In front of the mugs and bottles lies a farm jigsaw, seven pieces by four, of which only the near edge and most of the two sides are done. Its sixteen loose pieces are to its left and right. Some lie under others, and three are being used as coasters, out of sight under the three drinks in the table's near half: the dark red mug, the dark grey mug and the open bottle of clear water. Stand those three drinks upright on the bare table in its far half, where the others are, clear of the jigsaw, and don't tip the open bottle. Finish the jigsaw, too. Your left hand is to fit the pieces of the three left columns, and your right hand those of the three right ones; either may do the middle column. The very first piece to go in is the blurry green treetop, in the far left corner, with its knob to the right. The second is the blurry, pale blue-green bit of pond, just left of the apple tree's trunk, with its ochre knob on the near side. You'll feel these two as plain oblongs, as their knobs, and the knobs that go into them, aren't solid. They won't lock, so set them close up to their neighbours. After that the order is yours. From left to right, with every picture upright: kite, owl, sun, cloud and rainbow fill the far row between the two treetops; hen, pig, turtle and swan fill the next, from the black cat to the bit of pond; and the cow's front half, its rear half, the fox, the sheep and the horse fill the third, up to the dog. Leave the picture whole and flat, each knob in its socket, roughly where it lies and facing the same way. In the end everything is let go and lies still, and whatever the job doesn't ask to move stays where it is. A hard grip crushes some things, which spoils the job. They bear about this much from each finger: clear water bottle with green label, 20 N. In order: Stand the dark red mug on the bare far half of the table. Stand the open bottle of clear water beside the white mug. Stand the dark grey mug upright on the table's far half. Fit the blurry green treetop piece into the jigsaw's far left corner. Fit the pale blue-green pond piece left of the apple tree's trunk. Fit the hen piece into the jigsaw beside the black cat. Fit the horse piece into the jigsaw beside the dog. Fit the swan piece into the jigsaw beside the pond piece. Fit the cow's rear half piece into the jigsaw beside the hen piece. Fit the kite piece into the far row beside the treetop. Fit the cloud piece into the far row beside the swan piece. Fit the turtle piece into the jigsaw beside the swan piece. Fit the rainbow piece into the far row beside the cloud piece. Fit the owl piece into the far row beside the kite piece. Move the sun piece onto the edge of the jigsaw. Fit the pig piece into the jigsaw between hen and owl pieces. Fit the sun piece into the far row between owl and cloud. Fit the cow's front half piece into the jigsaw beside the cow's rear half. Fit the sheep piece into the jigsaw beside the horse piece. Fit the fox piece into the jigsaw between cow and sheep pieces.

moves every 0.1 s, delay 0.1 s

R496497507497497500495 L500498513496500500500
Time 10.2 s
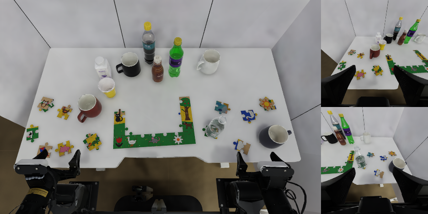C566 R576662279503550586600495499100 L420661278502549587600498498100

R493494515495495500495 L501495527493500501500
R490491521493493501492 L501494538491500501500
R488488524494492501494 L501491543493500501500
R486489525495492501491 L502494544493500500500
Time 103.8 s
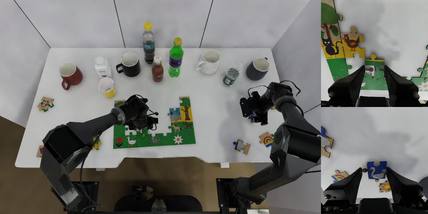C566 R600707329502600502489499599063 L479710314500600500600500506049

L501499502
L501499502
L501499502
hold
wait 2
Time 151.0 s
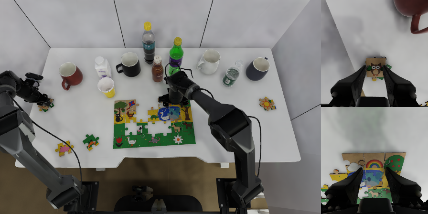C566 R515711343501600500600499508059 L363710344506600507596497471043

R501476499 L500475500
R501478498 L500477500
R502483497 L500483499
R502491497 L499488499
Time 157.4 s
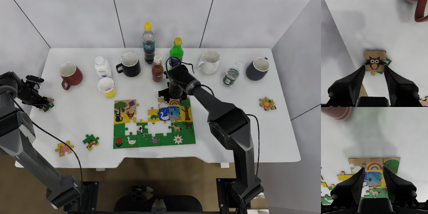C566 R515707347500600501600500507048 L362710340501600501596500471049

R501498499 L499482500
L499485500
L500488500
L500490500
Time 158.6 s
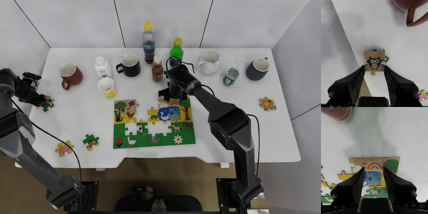C566 R515706347500600501600500507048 L362705340501600502596500471049

R514500497502493500505 L514500497500499500500
R527500496505485500505 L528500495500498500500
R534500498508479501508 L538502494500497500500
R535499506512477503506 L542504495500497500500
R534499508513476504508 L542504495500496500500
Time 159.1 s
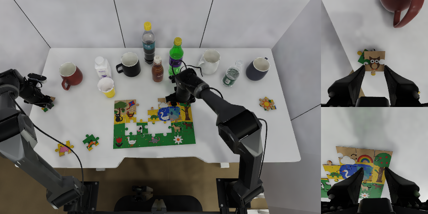C566 R526706342500600501597499524057 L373704338502600501596499474049

R534499508513476505505 L541504494500496501500
R534498507513476505507 L541503494500496501500
R533498507513476506506 L541504494500496501500
R532498507512476507508 L540504494500496501500
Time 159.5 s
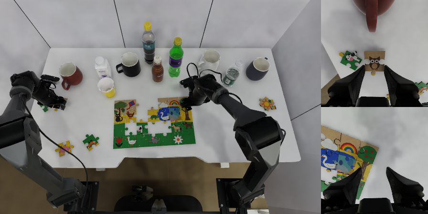C566 R538706341496600508589500546065 L386703336502600501598498478049

R532498507512477507505 L540504493500496501500
R533497506511479506500 L540504493501497501500
R533497506511481506500 L540504493501497501500
R534497506510486504500 L540504494500497501500
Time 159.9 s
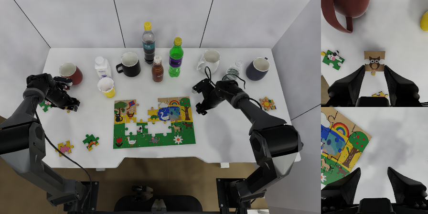C566 R551706339485598512574503568071 L402703334502600501598498483050

R535498506509490503500 L539504494500496501500
R537498506507495502500 L539504493500496501500
R538498506506498501500 L539504493500496501500
R539498505506499500500 L540504493501497502500
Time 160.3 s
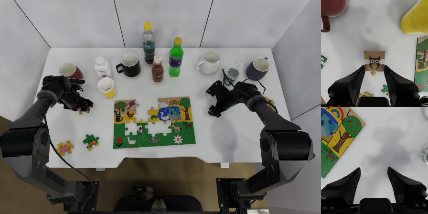C566 R562706338480597513568504573071 L414703332502600500599498487050

R539498503505500500500 L540504494501497502500
R539497503504500500500 L540503494501497501500
R539497503503500500500 L540502495500496501500
R540495504503499500500 L540501496500496501500
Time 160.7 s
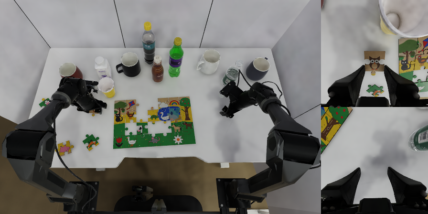C566 R576705337480597515568503573071 L429703330502600501600498491050

R541494507504499499500 L540500497500496501500
R541495510504500499500 L540499501501497501500
R541497511503500500500 L540500503500497501500
R541499513 L540502505499497502500
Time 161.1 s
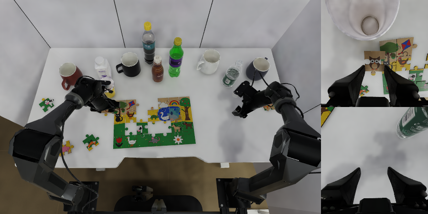C566 R588703337480597516568502574071 L442702331502600503600498495050

R541499515 L539504506498496502500
R540500517 L539504507498496502500
R540500518 L538505508498496502500
R541503518 L538507509499497502500
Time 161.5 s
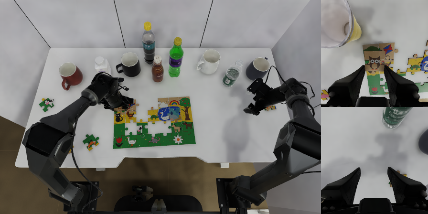C566 R602702341479596516568503573071 L458700334503600503600497500050

R539506517 L536510508499497502500
R529506513 L525510505
R525507511 L521512504
R523508510 L518513504499498502500
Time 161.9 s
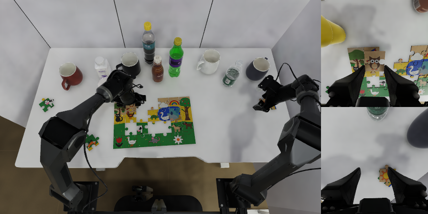C566 R611703343478596516568503573071 L467701337503600502600497503050

R523508510 L518514503
R521508510 L516513502
R517508509 L512513501
R515508508 L509513501499499502500
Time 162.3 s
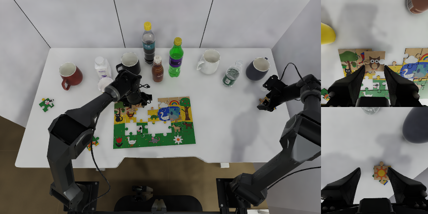C566 R617705345478596516568503573071 L474704338503600502600497505050

R513507507 L507513500
R513507507 L506513500
R512507507 L507513500
R512507506 L507513500500499502500
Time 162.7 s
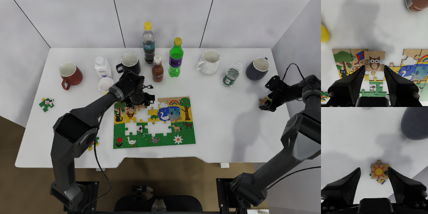C566 R619706345478596516568503573071 L476706338502600502600498506050

R511506506 L505511500
R509505506502500498500 L503509501
R507504507502500498500 L501508502
R506503507 L500508502
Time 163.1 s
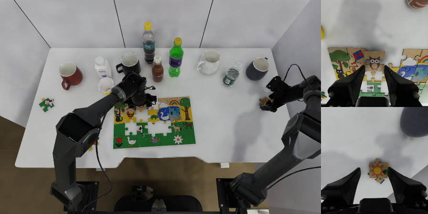C566 R620707345478596516568503573071 L477707337502600501600498508050

R506503507503500498500 L500508501
R505503506 L500507501
R505503506 L500506501
R504502505 L500504501
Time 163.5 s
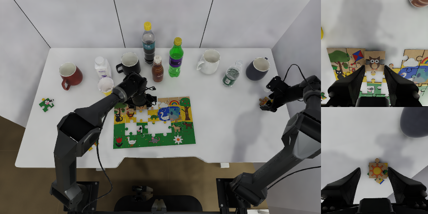C566 R621708345478596516567503574071 L477708337500600501600500507050

R503501504 L501502501
R502500503
hold
hold
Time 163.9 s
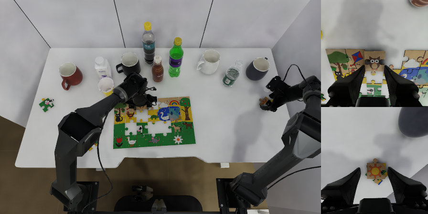C566 R621708346479596518567501574071 L477709338500600501600500507050

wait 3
R500502499 L500501500
R501505499501501499500 L500503501500501500500
R501508498501502499500 L500504501
R501510497501503499500 L500504502500502500500
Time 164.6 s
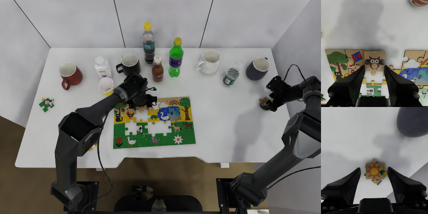C566 R622709347480596519568500573071 L478709338500600501600499507050

R500509496501502499500 L500503502
R500505497 L499502501
R499502498
R499500498
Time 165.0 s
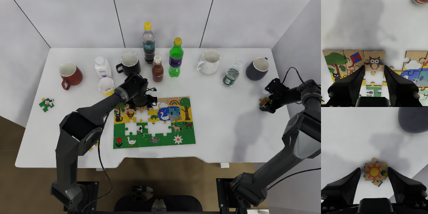C566 R622712346481596520569498572071 L478710338500600501600500507050

R498500498
R498499498
R498499498
R499499498
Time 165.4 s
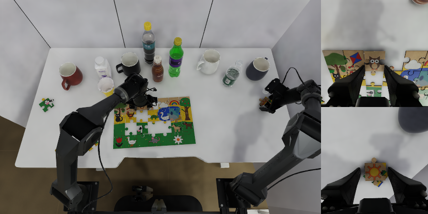C566 R622712346481596520569498572071 L478710338500600501600500506050

R499498499
hold
hold
hold
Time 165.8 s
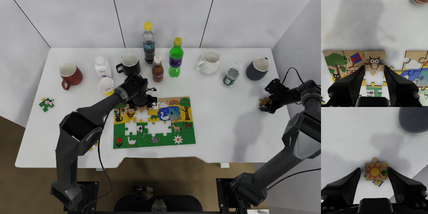C566 R622712346482596520569498572071 L478710338500600501600500506050

hold
hold
R500500500500500500478 L500500500500500500514
R500500500500500500478 L500500500500500500510
R500500500500500500489 L500500500500500500505
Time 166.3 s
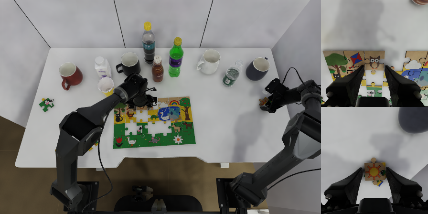C566 R622711346482596521569498572055 L477710338500600501600500506060

R500500500500500500495
R500501500500500500495
R500500500500500500495
R500500500500500500505 L500499500
L500498500
R500488500 L500486500
R500475500 L500475500
R500477500 L500477500
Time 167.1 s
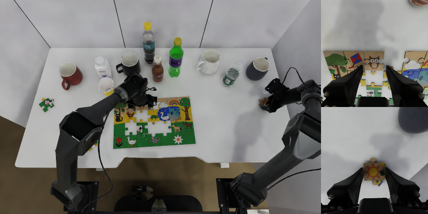C566 R622709346482596521569497572055 L478708339501600502600499506060

R501485500 L500483499
R501495498 L500491498
R501499498 L500494498
R501499498 L500494498
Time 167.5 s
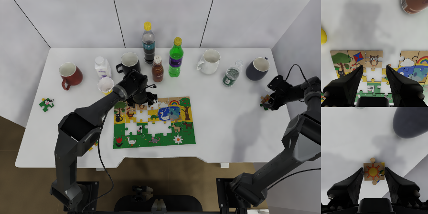C566 R622706347482596522570497572055 L478705339501600502600499506060

R501499498 L500494498
R501499499 L500495498
L500496499
L501498499
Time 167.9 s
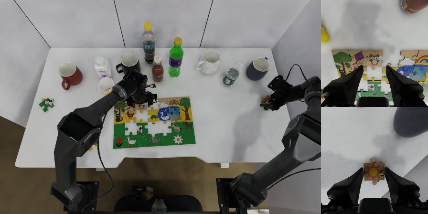C566 R622705346482596521569497572055 L478704339500600502600499506060

hold
hold
hold
L500503503500500500481
L500507506500500500481
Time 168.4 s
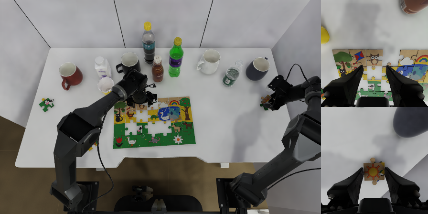C566 R622705346482596521569497572055 L478704339501600502600499506050

L499510509500500500473
L498513510499500500481
L497514508499500501491
L497514507499499501486
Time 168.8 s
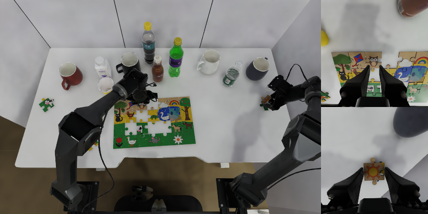C566 R622705346482596521569497572055 L478705341501600502600499505023

L498513507499499500487
L497513507499499500494
L497514505
L498514504
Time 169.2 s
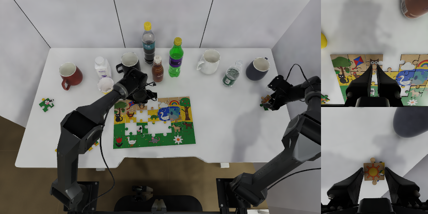C566 R622705346482596521569497572055 L477707342500600501600500505010

L499512504
L498511503
L498510502
L498509502
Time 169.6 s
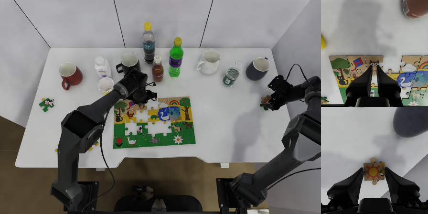C566 R622705346482596521569497572055 L477708342500600502600499505010

L498509502
L498509502
L498508501
L499506500
L499503499
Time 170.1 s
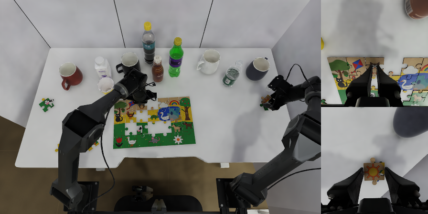C566 R622705346482596521569497572055 L477709343500600502600500506010

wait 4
L500500500
L501501500
hold
L501501499
hold
hold
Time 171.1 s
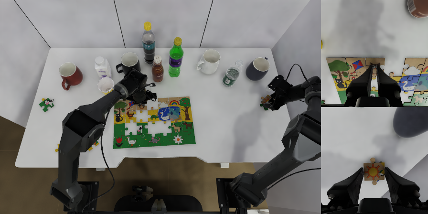C566 R622705346482596521569497572055 L477710343500600501600500506010

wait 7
L501493499
L501487499
L501483499500501500538
L501478500500501500538
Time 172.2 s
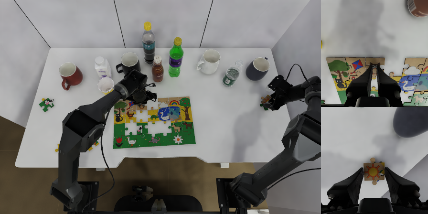C566 R622705346482596521569497572055 L477710343500600501600500506017

L501481500501500500523
L501484501
L501488501
L500490501
